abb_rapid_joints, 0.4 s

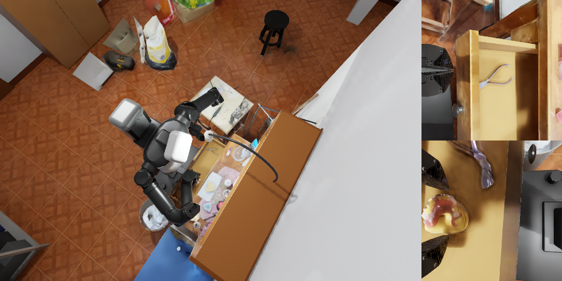R joints 96 -161 -40 -128 29 33 56, 188 -63 47, 5 -2 -100, -2 100 -2, 71. L joints 144 113 31 -119 38 -48 76, 68 268 73, 63 -6 -77, -9 -100 0, 0. Camera 394 -177 1705, -16 28 -95, 87 49 0
T_ROB_R: MoveAbsJ [96.0,-160.9,-39.6,-128.1,29.0,32.6,56.1], vmax, fine, tool0;
T_ROB_R: g_MoveTo 71.5;
T_ROB_L: MoveAbsJ [144.1,112.5,30.7,-118.8,38.5,-48.0,76.5], vmax, fine, tool0;
T_ROB_L: g_MoveTo 0.0;

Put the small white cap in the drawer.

T_ROB_R: MoveAbsJ [89.0,-155.5,-43.1,-137.7,25.2,32.7,60.5], vmax, fine, tool0;
T_ROB_R: g_MoveTo 72.0;
